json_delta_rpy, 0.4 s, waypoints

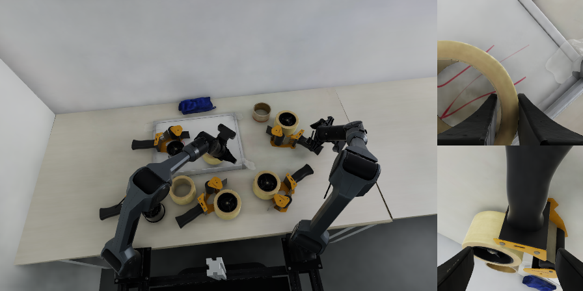R 417 -431 103, 50 35 -79, -74 65 -19, 73. L 378 -62 66, 24 -21 -95, -69 -73 -1, 17. Camera -114 -22 1001, 50 -3 -87, -9 -100 -2

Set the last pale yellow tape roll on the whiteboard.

{"right": {"position": {"x": 0.0, "y": 0.2, "z": -0.2}, "grip": 0.74}, "left": {"position": {"x": -1.2, "y": -0.9, "z": -5.8}, "rotation": {"roll": -0.2, "pitch": 0.4, "yaw": -0.2}, "grip": 0.00}}
